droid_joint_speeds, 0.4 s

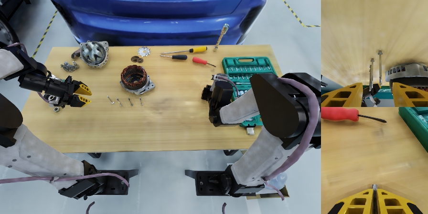R joints 2 115 30 56 12 6, 419 -247 12, 86 -17 -48, -20 -98 0, 2. L joints 31 115 84 -77 35 -62, 313 311 89, 8 -62 -78, 99 15 -2, 31. Camera 59 5 557, 41 0 -91, 1 -100 0

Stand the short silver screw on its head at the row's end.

[0.05, -0.55, 0.12, -0.71, 0.04, 0.08, 1.00, 0.00, 0.00, 0.00, 0.00, 0.00, 0.00, 0.67]
